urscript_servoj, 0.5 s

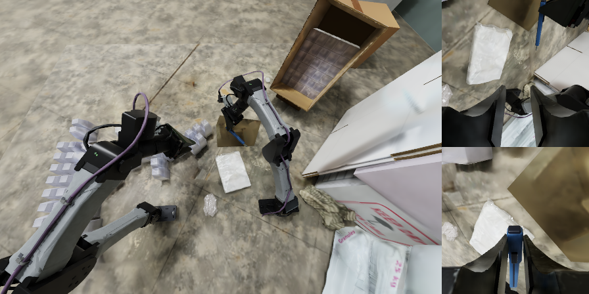R joints 21 141 145 -86 -28 -15, 403 -77 141, -7 48 -88, 61 -68 -42, 18. L joints -28 72 77 -53 11 -72, 253 99 282, 48 -48 -73, 44 -58 68, 30. Camera 64 2 742, 36 -4 -93, -6 -100 3
servoj([0.3736, 2.4635, 2.5276, -1.5093, -0.4917, -0.2704]) # right
rq_move(203) # right
servoj([-0.4872, 1.2487, 1.3416, -0.9319, 0.1999, -1.2557]) # left
rq_move(167) # left

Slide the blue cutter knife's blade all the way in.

servoj([0.3753, 2.6098, 2.5800, -1.3287, -0.1859, -0.3704]) # right
rq_move(255) # right
servoj([-0.4413, 1.2045, 1.3458, -1.0092, 0.3400, -1.1693]) # left
rq_move(164) # left
